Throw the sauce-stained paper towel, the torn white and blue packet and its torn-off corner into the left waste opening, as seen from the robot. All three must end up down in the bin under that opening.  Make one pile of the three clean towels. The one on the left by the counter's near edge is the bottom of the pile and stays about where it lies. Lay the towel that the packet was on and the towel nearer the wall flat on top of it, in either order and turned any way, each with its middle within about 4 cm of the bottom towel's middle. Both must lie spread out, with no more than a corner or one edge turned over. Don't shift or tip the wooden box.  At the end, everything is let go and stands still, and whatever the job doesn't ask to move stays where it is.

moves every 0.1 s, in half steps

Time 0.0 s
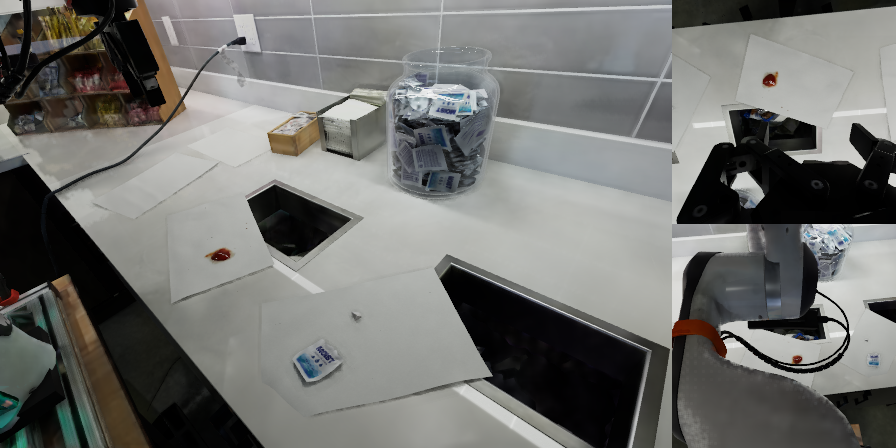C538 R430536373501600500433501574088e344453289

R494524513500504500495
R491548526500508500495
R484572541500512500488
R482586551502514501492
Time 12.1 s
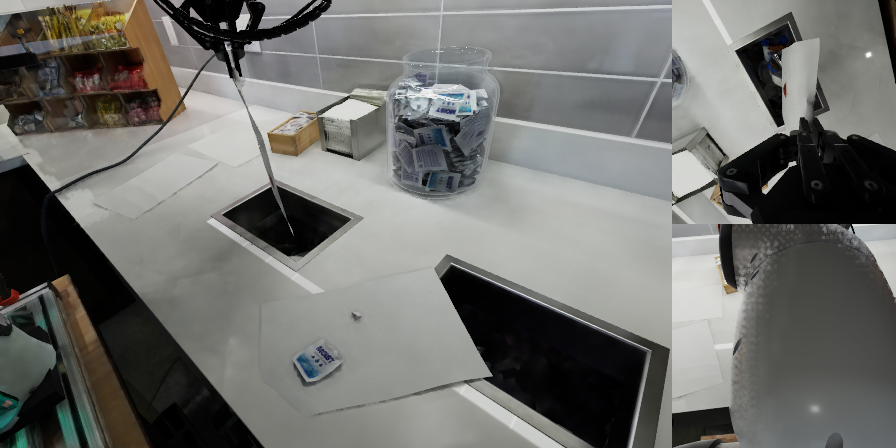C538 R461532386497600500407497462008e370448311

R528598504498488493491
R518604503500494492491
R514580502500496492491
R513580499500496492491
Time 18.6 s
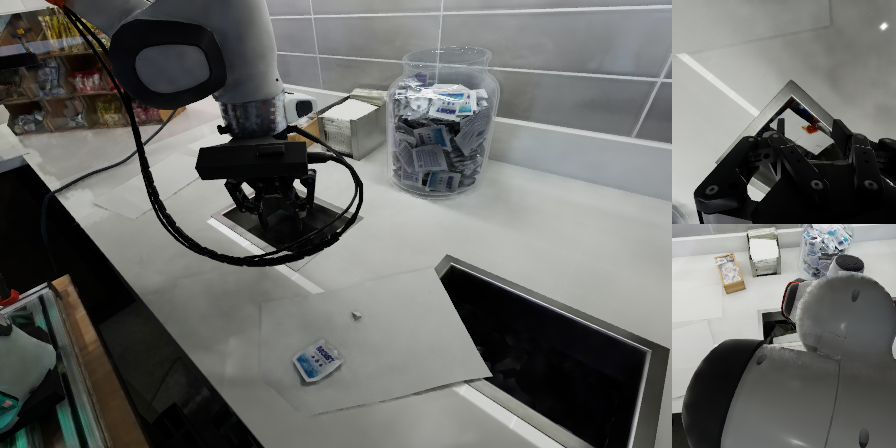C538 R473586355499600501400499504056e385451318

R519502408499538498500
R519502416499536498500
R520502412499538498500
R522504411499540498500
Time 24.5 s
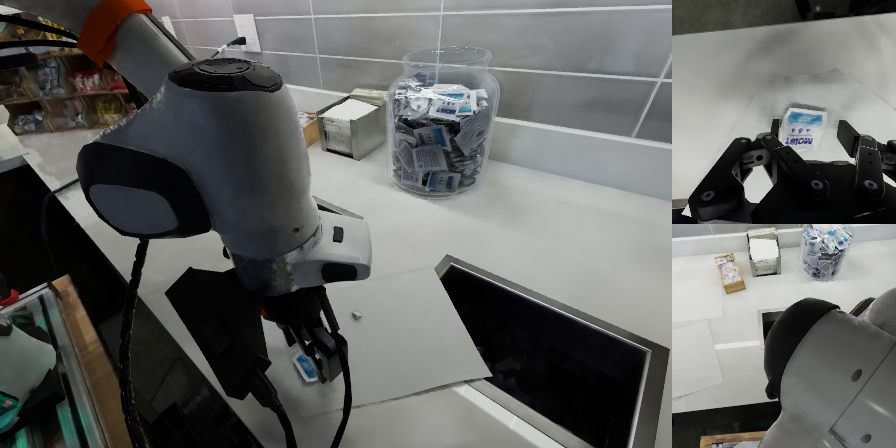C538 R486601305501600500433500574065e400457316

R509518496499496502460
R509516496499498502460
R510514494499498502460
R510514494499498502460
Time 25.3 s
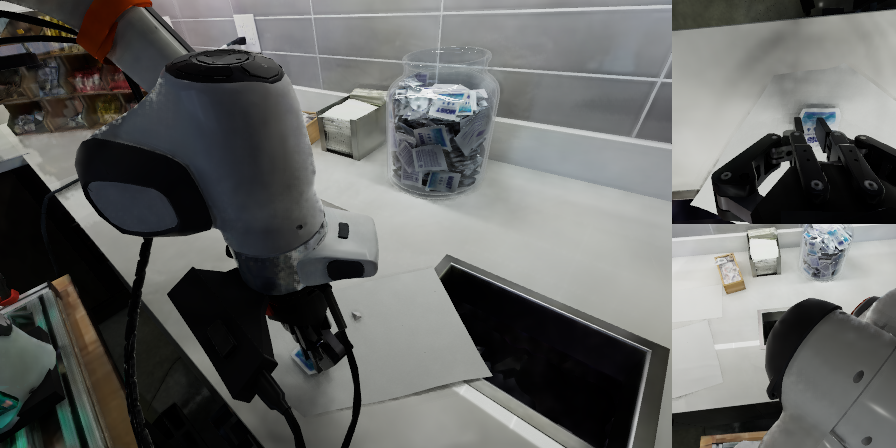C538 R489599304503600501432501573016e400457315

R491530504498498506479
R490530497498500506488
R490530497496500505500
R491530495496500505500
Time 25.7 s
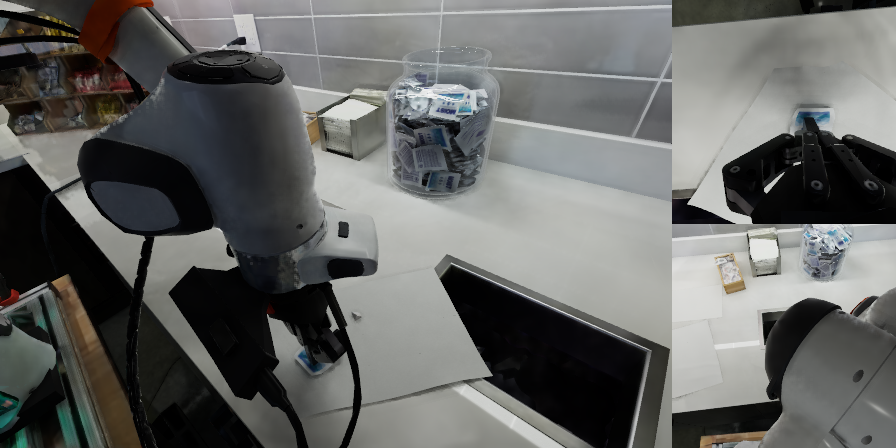C538 R489599304503600501432501573000e400457315

R491528495496500505500
R491528495496500505500
R491528495496500505500
R491528495496500505500
R491528495496500505500
R491528495496500505500
R490510499496500505500
R489490501496500505500
R485454519496500505500
R480420534496500505500
R481420532
R483432522
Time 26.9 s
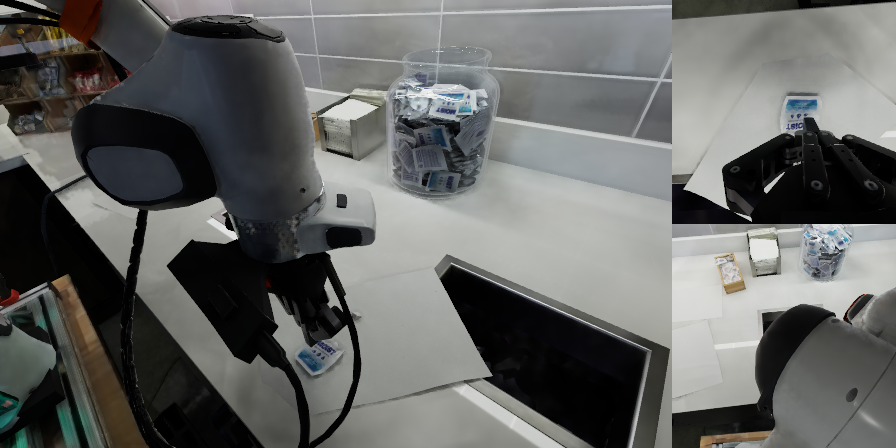C538 R488594309502600500431501572000e396455315

R484456506
R483476495
R481486493
R487488496
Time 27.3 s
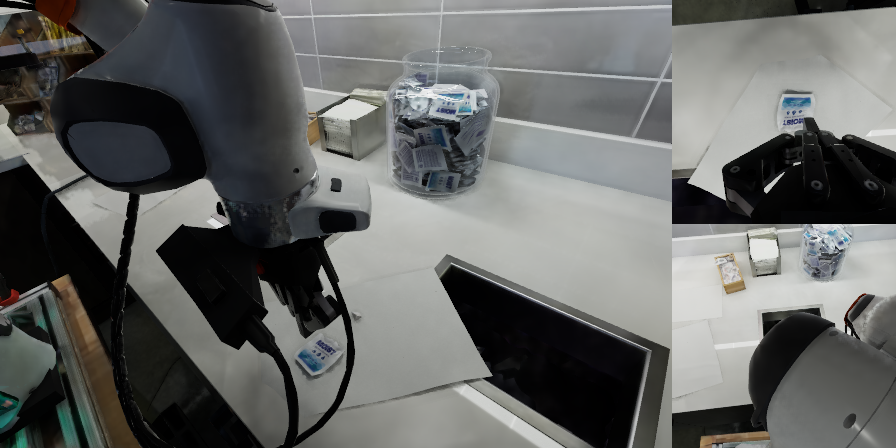C538 R487590308501600500432501573000e393453313

R493490502
R497492503
R499496502
hold
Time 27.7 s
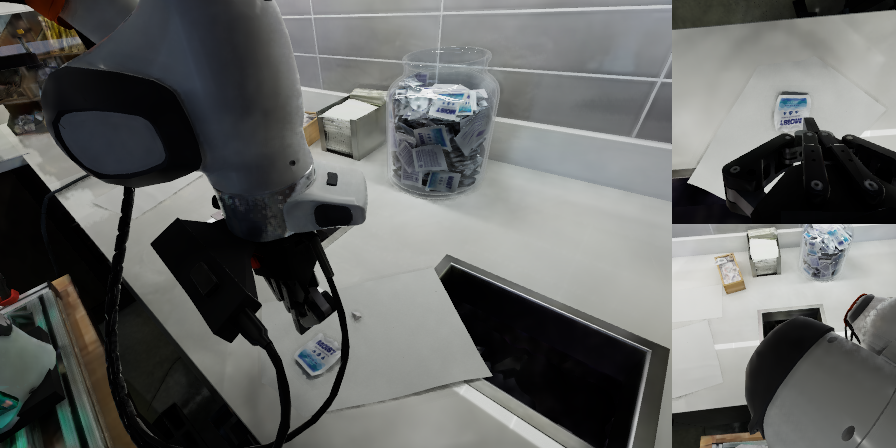C538 R486589309500600500432500573000e391453313

hold
hold
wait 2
R502502499500508500514
R502502499500518500500
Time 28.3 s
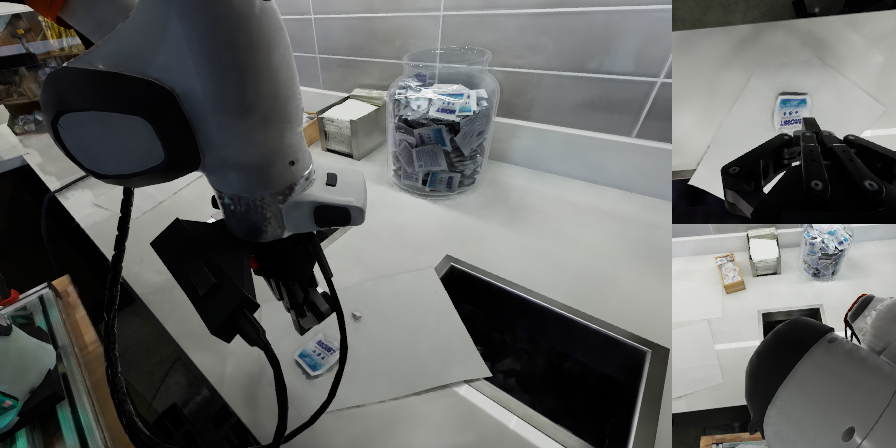C538 R486589309500600500433500574007e391453312

R505504497500532500507
R505506497500542500500
R505508497500550500504
R505510497500552500507
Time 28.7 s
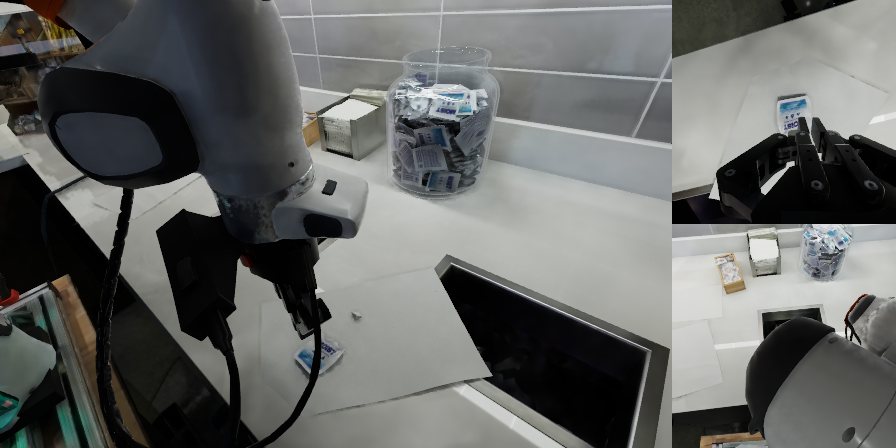C538 R486589308500600500450500587015e391453312

R507512498500554500511
R507512498500554500505
R509514498500554500512
R509516498500556500506
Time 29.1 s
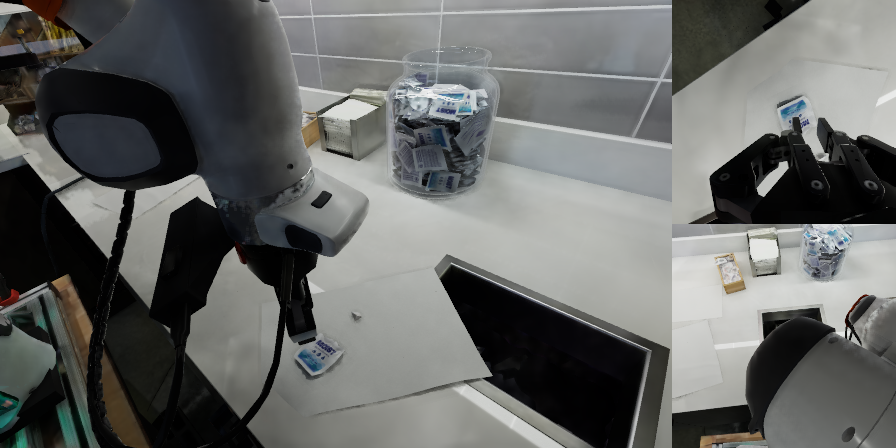C538 R486589308500600499475501597027e391453312

R511518499502556501511
R511518499502556501506
R513518499502556501513
R515516500500556500508
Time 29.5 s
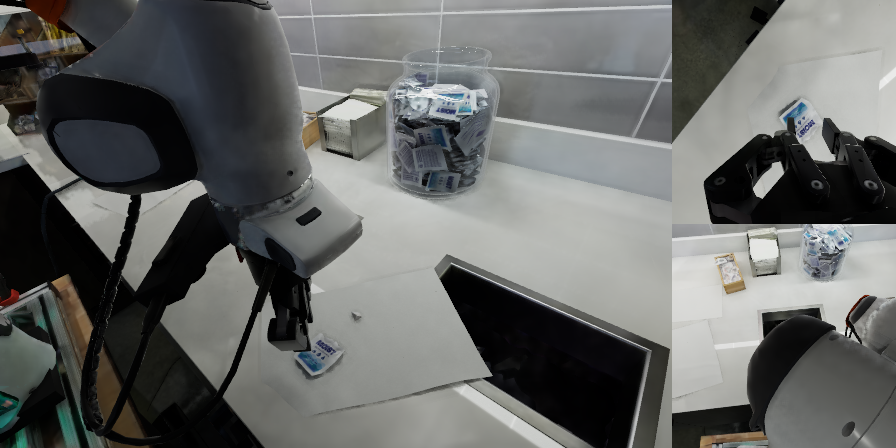C538 R486590307500600499502501600039e392453313

R514516502500556500513
R516516502500556500506
R518516501502556499511
R519518499502558499506
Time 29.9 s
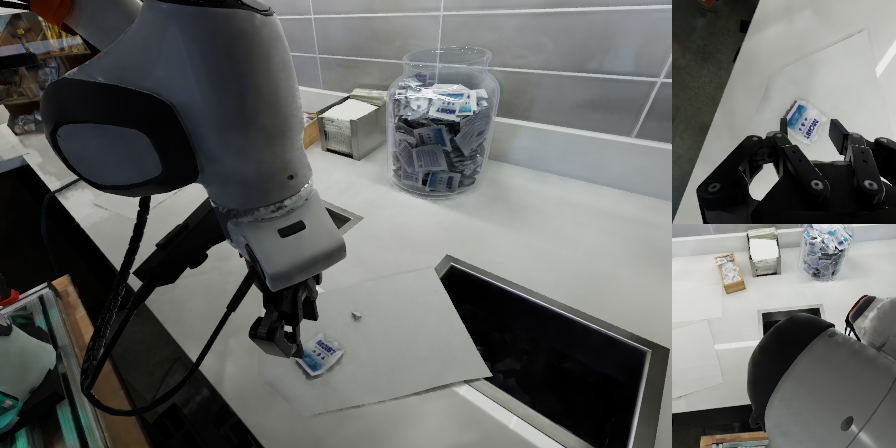C538 R485591307499600500530501596053e393453313

R521518500501558498511
R521516498501558498506
R523516500501556498511
R525516499501554498506
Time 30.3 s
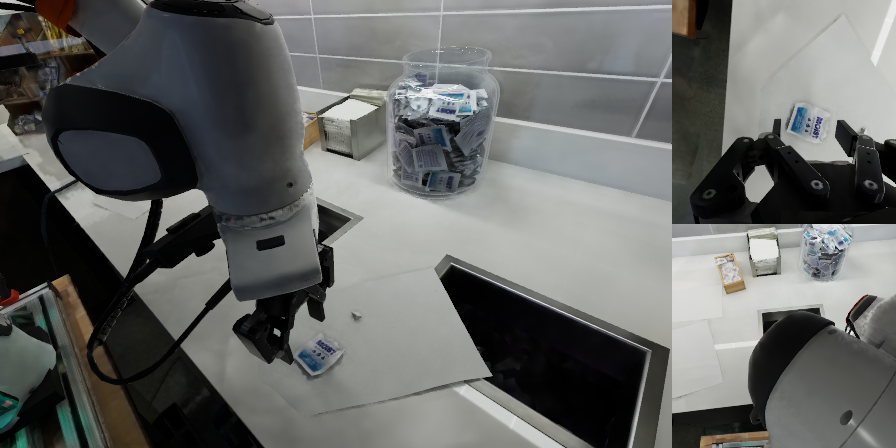C538 R485592306499600500555501584066e393454314

R525516499499546498508
R525514499499538498500
R525512499499524498500
R525512501499514498500
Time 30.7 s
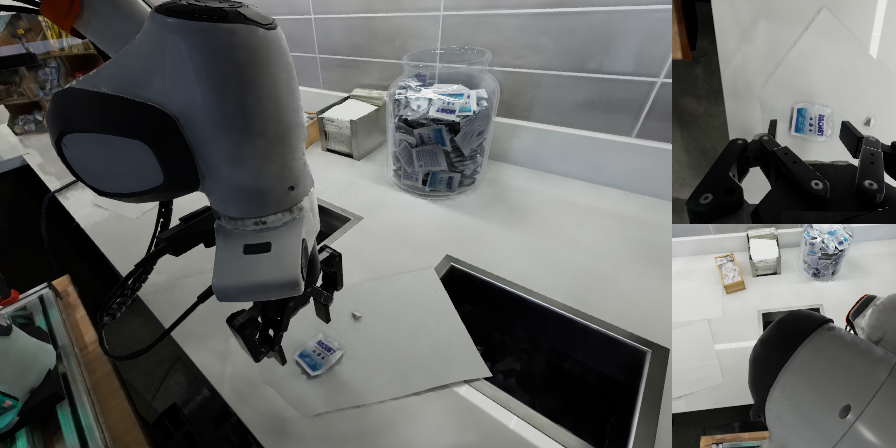C538 R485592306499600500568501573071e394454314

R525510501501508498500
R525510501501506498500
R525510501
R523510500
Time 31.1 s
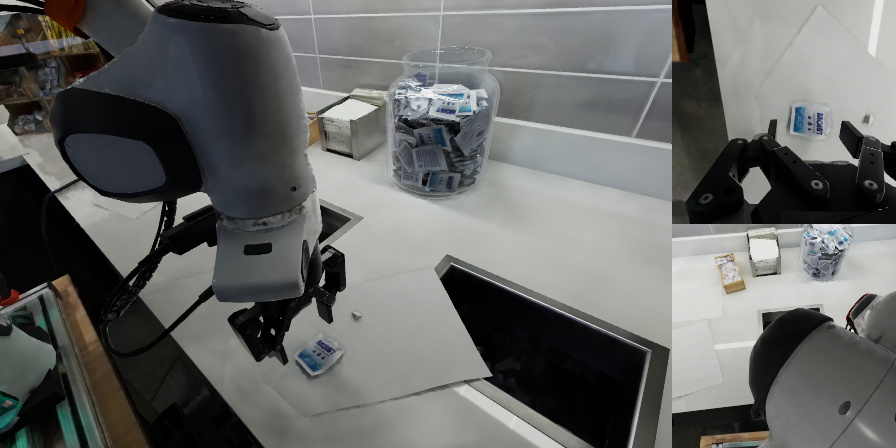C538 R486593306499600500570501572071e394454315

R521510500
R515508498
R509506498
R504502499
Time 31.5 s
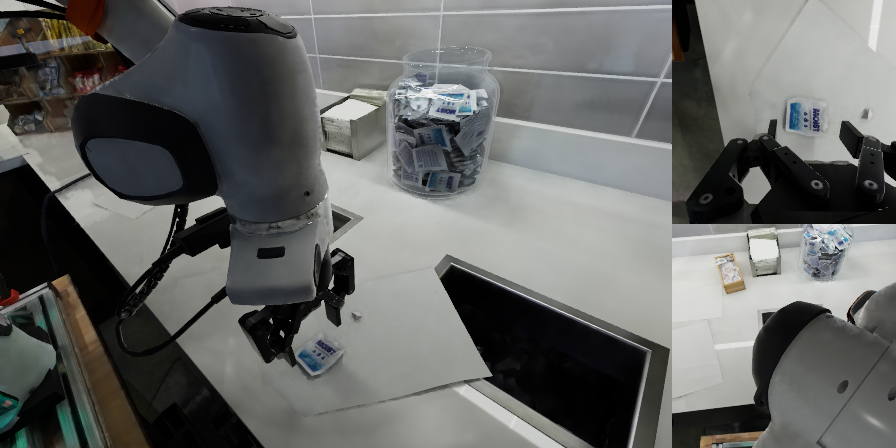C538 R488594306499600499571501570071e397455317

hold
hold
hold
R498498501
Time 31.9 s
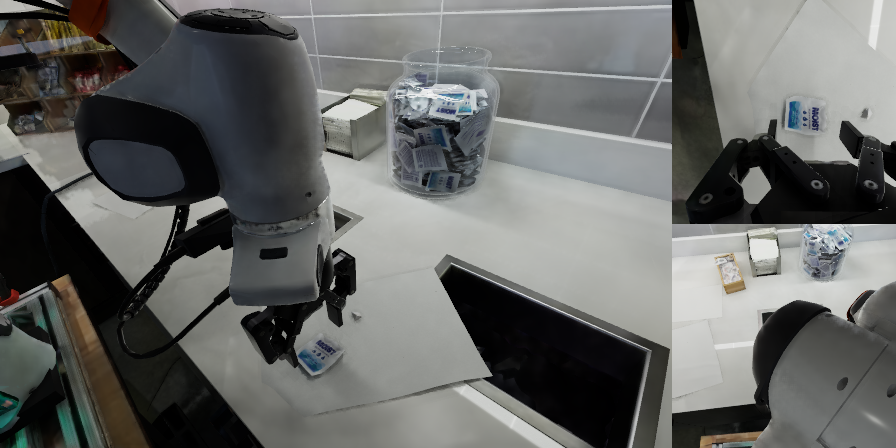C538 R489594306499600499570501571071e397455317

R496498501
R496498501
R496498501
R496498501
R496498501
R496498501
R496498501
R496498501
R496498501
R496498501
hold
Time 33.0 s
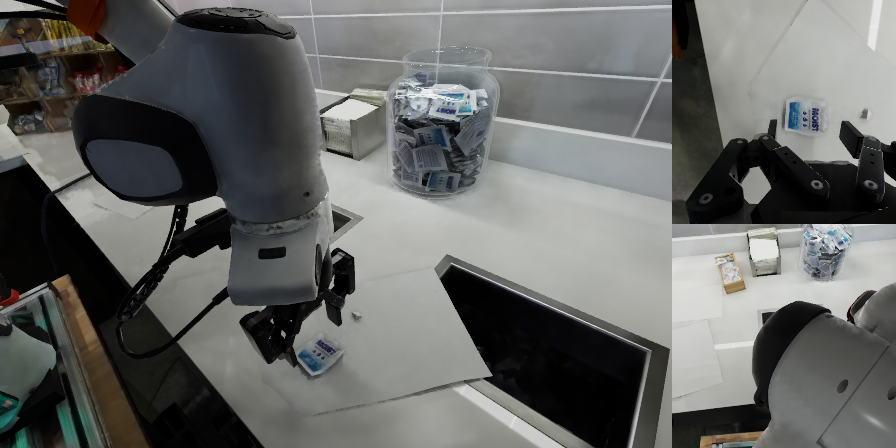C538 R488594306499600500570501571071e397455317

hold
hold
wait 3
R502506499
R502512499
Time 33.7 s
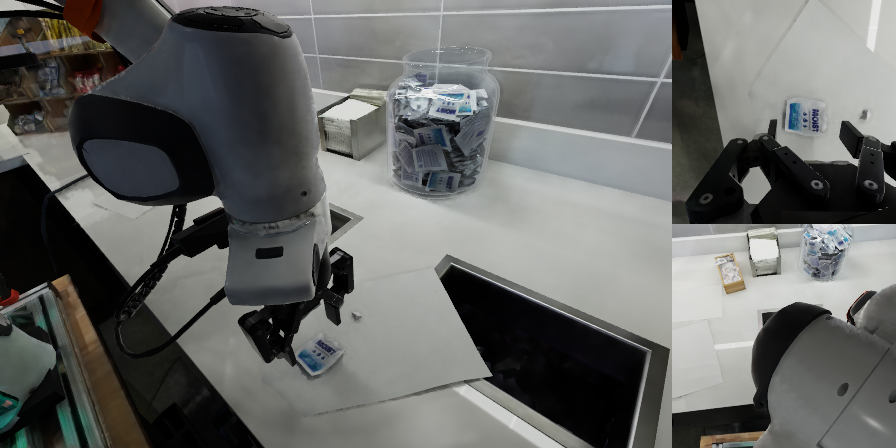C538 R488594306500600500570500571071e396455316

R502516499
R502522499
R504526499
R504528499
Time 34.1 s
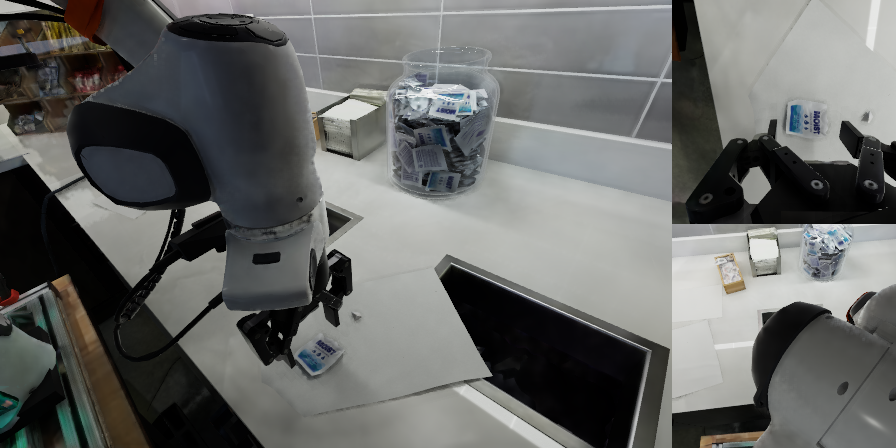C538 R488595306500600501570499571071e397455316

R506532500
R506534500
R506532500
R507532498
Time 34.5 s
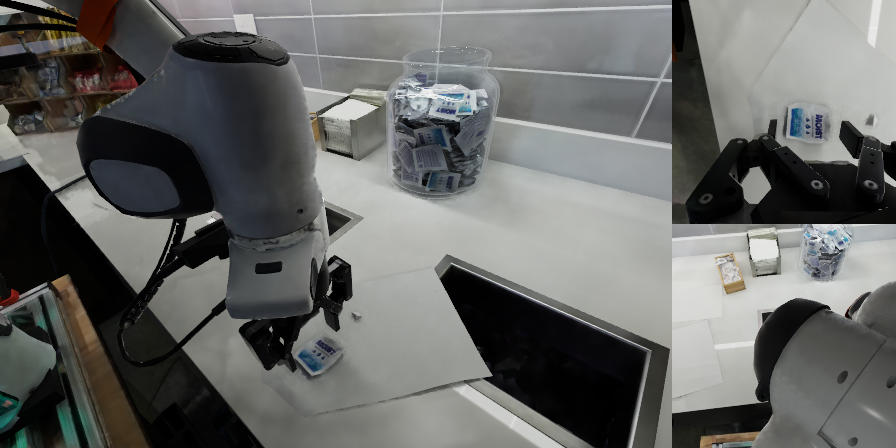C538 R487597306500600501570499571071e398456318

R509532498
R509532498
R508530500
R508530500
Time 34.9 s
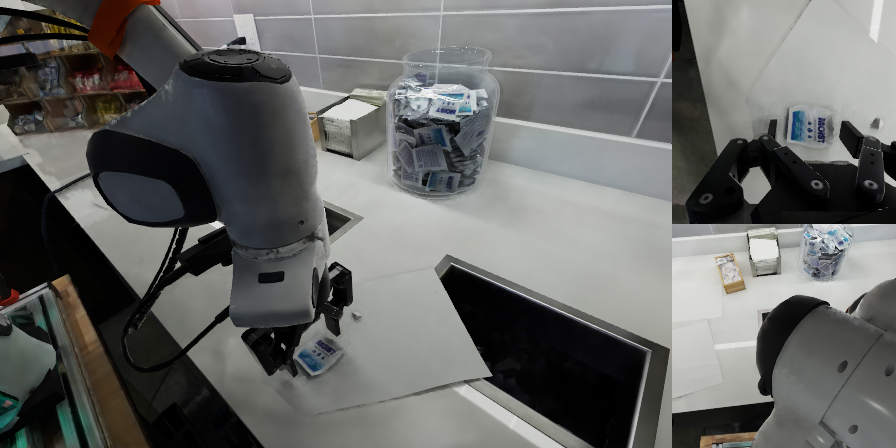C538 R487600306500600501570499571071e400457318

R508528500
R509528498
R509528498
R509528498
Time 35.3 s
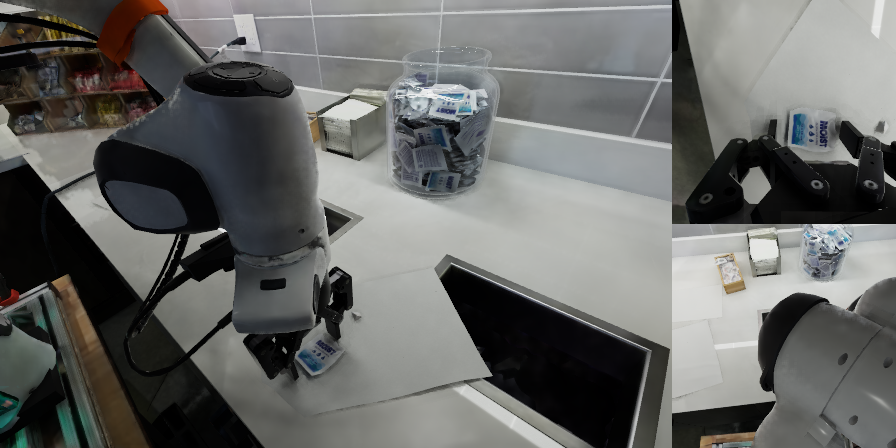C538 R487602306500600501570500571071e402458319

R508528500
R510528501
R510528501
R500500500500500500500
